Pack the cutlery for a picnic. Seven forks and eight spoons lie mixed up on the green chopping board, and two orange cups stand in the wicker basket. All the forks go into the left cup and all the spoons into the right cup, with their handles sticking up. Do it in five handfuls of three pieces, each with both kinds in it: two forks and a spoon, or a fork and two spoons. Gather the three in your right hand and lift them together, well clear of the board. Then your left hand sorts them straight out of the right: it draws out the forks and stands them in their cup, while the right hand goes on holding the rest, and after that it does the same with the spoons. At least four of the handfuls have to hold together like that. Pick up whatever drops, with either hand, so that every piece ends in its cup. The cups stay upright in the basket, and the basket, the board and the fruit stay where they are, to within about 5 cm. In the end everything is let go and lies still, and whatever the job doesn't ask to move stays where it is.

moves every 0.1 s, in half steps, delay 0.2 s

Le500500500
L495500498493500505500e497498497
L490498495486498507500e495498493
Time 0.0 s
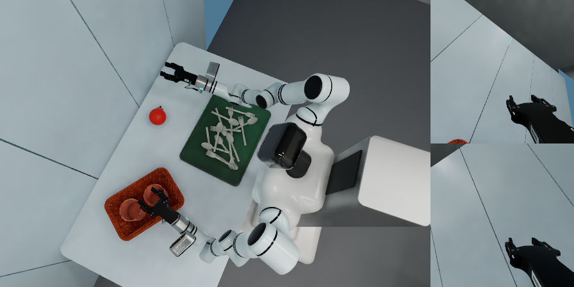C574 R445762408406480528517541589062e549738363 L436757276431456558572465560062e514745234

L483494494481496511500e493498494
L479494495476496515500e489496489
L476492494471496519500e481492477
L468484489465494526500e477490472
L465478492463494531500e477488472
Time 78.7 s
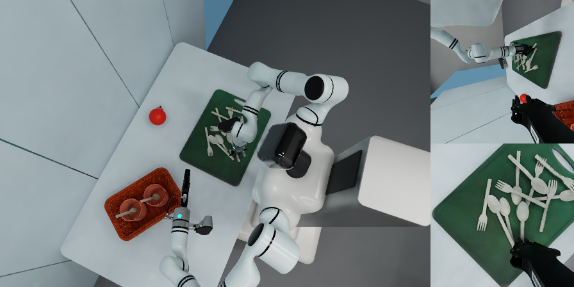C574 R525828331500600499594500534017e545727377 L473766299505530595481594472028e497707190

hold
hold
R501504502
R500506500497500499500
R500504500497500499493
R500500500498502501493e511508502
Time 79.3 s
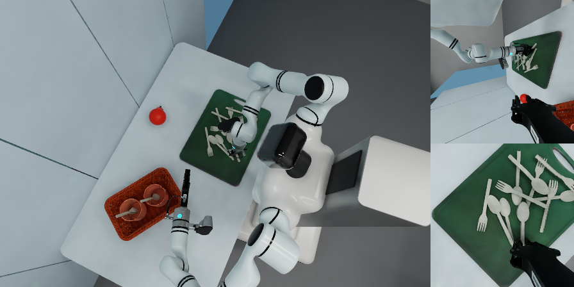C574 R525829332501600499594500534017e545727377 L473766299505530595481594472028e497707190

Re511508500
R504500499
hold
hold
R499502498
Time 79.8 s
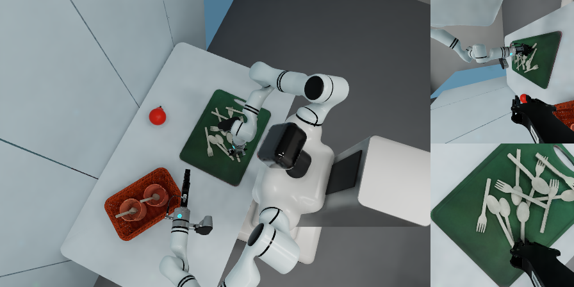C574 R525829332500600498594500533010e546728378 L473766299505530595481594472028e497707190

R500504500
R500504500500500500489
R501502502501500497489
R501502502502500499492
R500502500500500500492e508508499
R500502500500500500492
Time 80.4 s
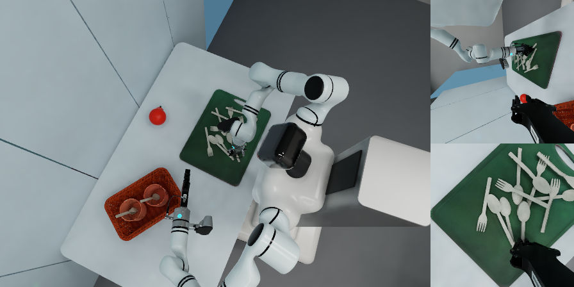C574 R525829332501600498594500534009e546728377 L473766299505530595481594472028e497707190

hold
hold
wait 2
R501492502
R501482502
R498466505500498500492
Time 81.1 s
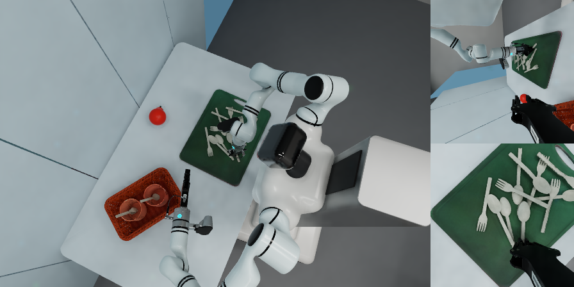C574 R525829332501600498594500534009e546728378 L473766299505530595481594472028e497707190

R495454508500494500492
R490462525500484500492
R484476538500476500492
R479488553500472500492
R477496558499468498492
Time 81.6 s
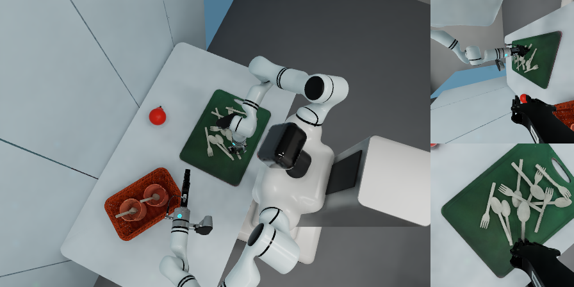C574 R524821336502600498590499544009e545723382 L473766299505530595481594472028e497707190

R475498565499468498492
R475498563500468500492
R475498563500468500492
R476500562500468500492
R478500560500470500492
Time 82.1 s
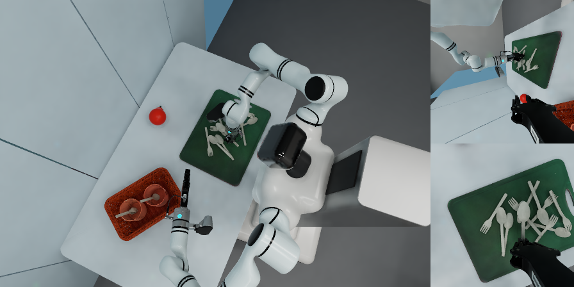C574 R519820349505600496570500572009e544715389 L473766299505530595481594472028e497707190

R482498549501472497492
R487498533502482499492
R489498523500478500492
R494500524499472498492
R493500520499482498492
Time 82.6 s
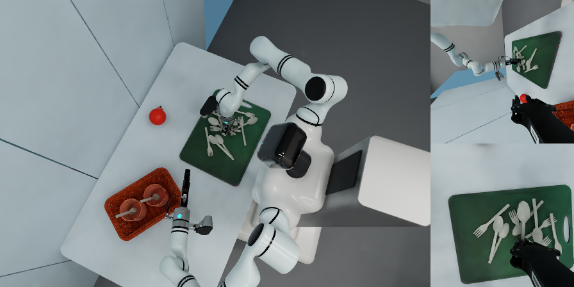C574 R515820360506600497548499587009e544710391 L473766299505530595481594472028e497707190

R493500515499480498492
R493498515500474500492
R494498513500480500492
R496500512499480498492
R494500513499476498492e502506499
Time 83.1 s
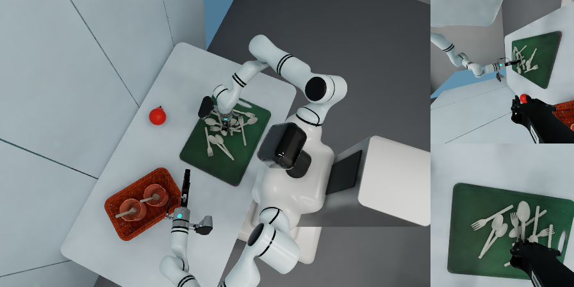C574 R514820364508600498529499596009e543709391 L473766299505530595481594472028e497707190

R493500511500482500492e504506499
R500502506499488498492
R500500506499488498492
R499500503500494500492
hold
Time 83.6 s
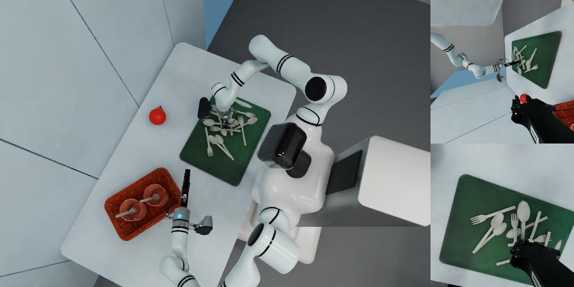C574 R513820366509600499513500599009e543709391 L473766299505530595481594472028e497707190

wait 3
R500502496499500498492
R501506491499500496492
R500512483498500494492
R499514479500500494492
R500512483
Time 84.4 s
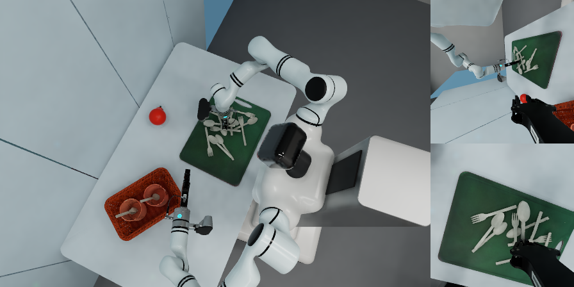C574 R513821365511599499513500599009e541710389 L473766299505530595481594472028e497707190

R500512489499500496492
R500514496
R500510496
R500508494
R502508499
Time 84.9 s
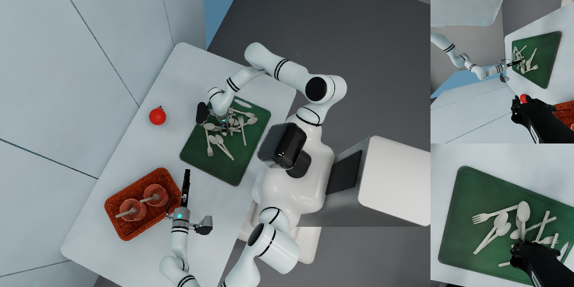C574 R513824362514599498513500599009e539713386 L473766299505530595481594472028e497707190

R502506499500500500514
R500502500500500500508
R500500500500500500505
hold
hold
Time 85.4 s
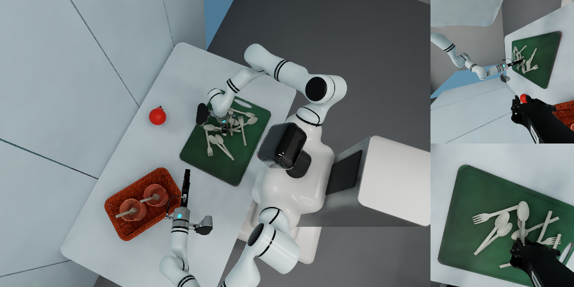C574 R513825362514599498513500599017e539713386 L473766299505530595481594472028e497707190

hold
R498504501501500502500
R498506501500500506500
R499508498500500506500
R501506502500500506500
R498504501501500504483
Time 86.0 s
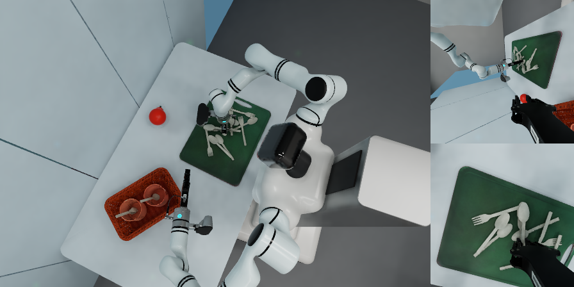C574 R513826362511599499513500599017e540714386 L473766299505530595481594472028e497707190

R503502501500500500483
R500500500500500500492e506508500
R500500500500500500492
R504500499500500500492
hold
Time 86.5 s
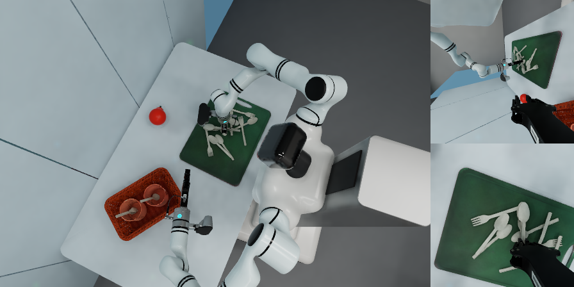C574 R513827363509600499513500599009e542714387 L473766299505530595481594472028e497707190

hold
hold
hold
hold
hold
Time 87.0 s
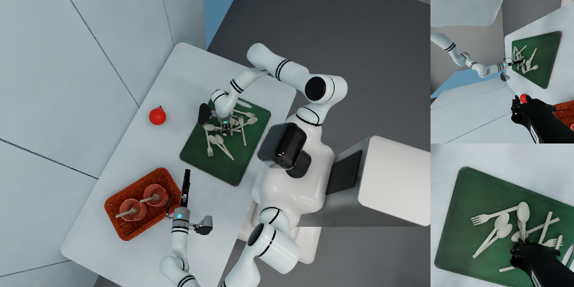C574 R513827362509600499513500599009e542714387 L473766299505530595481594472028e497707190

R500492500
R500482500
R494460496
R488442492501504502492
R479434484501508502492
R478436481501510502492
